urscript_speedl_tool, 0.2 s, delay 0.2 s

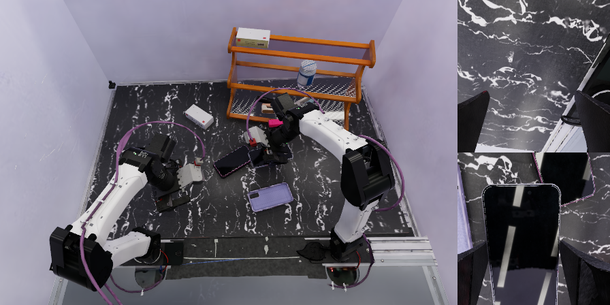R 100 845 481, -57 82 -8, -23 -6 97, 74. L -225 830 331, 24 97 6, 27 -1 -96, 91. Camera 940, -3 86 51, 100 4 0

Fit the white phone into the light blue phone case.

speedl(in_tool([-0.002, -0.237, 0.034, -0.01, 0.02, 0.17]), a=5) # right
rq_move(80) # right
speedl(in_tool([0.000, 0.000, 0.000, 0.00, 0.00, 0.00]), a=5) # left
rq_move(0) # left
